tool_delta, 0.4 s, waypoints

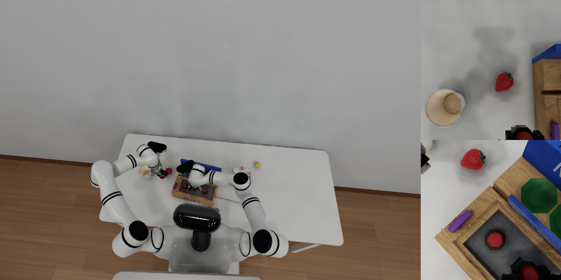R -76 1301 458, -8 99 15, 86 0 51, 32. L -263 1234 505, 3 99 11, 97 0 -25, 32. Camera 1396, 1 86 51, 100 -1 0

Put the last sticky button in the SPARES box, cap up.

R505500476500500500492 L500500500500500500490
